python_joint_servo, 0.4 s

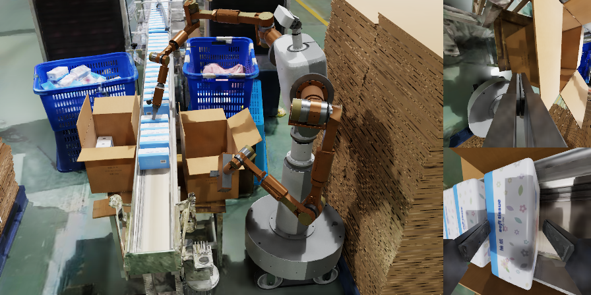R joints 2 48 1 -84 87 50 59, 607 -225 435, 27 34 -90, 1 -94 -35, 61. L joints 72 94 -67 -115 -29 80 -42, 317 145 312, 17 -65 -74, -11 -76 64, 0. Camera 458 1622 1490, -9 -82 -56, -99 10 0
right.servo_j([0.027, 0.830, 0.024, -1.459, 1.510, 0.865, 1.025])
right.gripper.move(0.061)
left.servo_j([1.261, 1.644, -1.164, -2.010, -0.512, 1.390, -0.740])
left.gripper.move(0.000)

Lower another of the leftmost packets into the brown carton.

right.servo_j([0.082, 0.824, 0.013, -1.454, 1.509, 0.964, 1.028])
right.gripper.move(0.067)
left.servo_j([1.274, 1.642, -1.159, -2.012, -0.507, 1.383, -0.732])
